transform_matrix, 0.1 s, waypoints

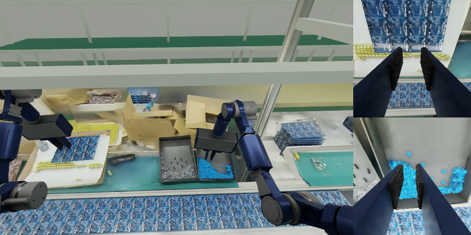R 623 -148 95, 23 5 -97, -13 -99 -8, 17. L 623 471 174, 24 -4 -97, 5 -100 6, 26. Base. Camera 115 0 687, 81 -1 -59, -1 -100 -1
right matrix: 0.965 -0.130 0.226 0.623 -0.144 -0.988 0.047 -0.148 0.217 -0.078 -0.973 0.095; gripper: 0.017
left matrix: 0.971 0.048 0.235 0.623 0.060 -0.997 -0.045 0.471 0.232 0.057 -0.971 0.174; gripper: 0.026
base: 0.000 0.000 0.000

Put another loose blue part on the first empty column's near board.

right matrix: 0.956 -0.146 0.255 0.651 -0.162 -0.986 0.045 -0.146 0.245 -0.084 -0.966 0.077; gripper: 0.018
left matrix: 0.973 0.051 0.224 0.623 0.064 -0.997 -0.048 0.471 0.221 0.061 -0.973 0.175
